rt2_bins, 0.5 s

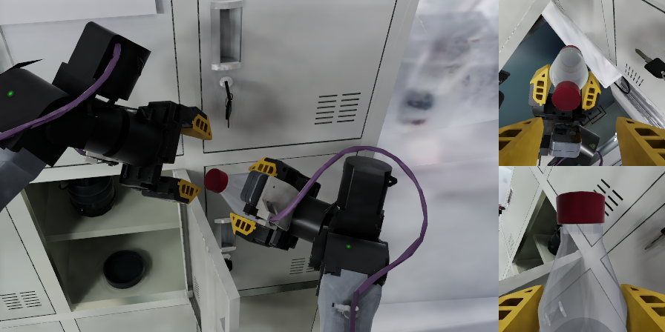R 262 -177 495, 68 70 -21, 66 -47 58, 61. L 254 -107 581, 20 -69 -69, 78 -31 54, 59. Camera -230 -77 1112, 66 -13 -74, -16 -99 3

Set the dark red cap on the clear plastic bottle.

0 128 128 128 128 128 128 198 128 128 128 129 126 128 92
